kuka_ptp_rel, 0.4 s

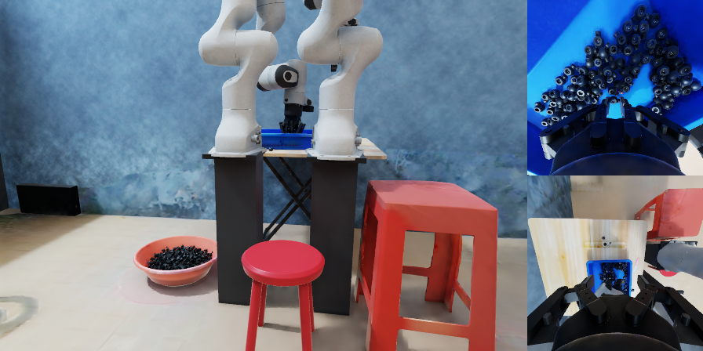R joints 1 -40 0 -154 0 111 45, 324 -155 844, -3 0 -100, -100 -1 3, 85. L joints 4 12 -24 -160 24 164 -51, 306 13 549, -8 6 -99, -61 -79 0, 21. Camera -1143 -119 712, 96 17 -21, 17 -99 0

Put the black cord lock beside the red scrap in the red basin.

L: PTP_REL {A1 2.52, A2 -3.69, A3 -4.15, A4 -0.88, A5 -6.63, A6 -2.14, A7 4.90}
L: GRIP(0.3)
